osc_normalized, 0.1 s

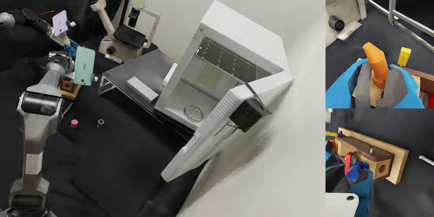R 466 78 134, 57 31 -76, -57 -52 -64, 35. L 656 176 106, 68 -54 -50, -64 -77 -2, 23. Camera -174 -509 867, 74 13 -66, 47 -80 37

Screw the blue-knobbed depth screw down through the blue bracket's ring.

[0.000, 0.000, 0.000, -0.160, -0.083, 0.207, 0.55, 0.000, 0.000, 0.000, 0.000, 0.000, 0.000, 0.92]
